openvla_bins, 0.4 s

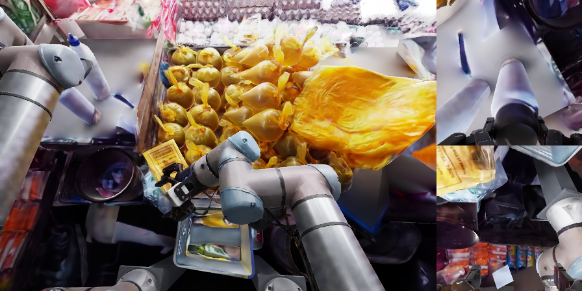R -166 160 570, -76 52 40, 34 83 -44, 88. L -533 -203 638, -30 13 95, -61 73 -30, 55. Camera 821, -4 -38 -92

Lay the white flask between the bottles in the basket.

124 115 119 130 121 135 255 128 128 128 128 128 128 42
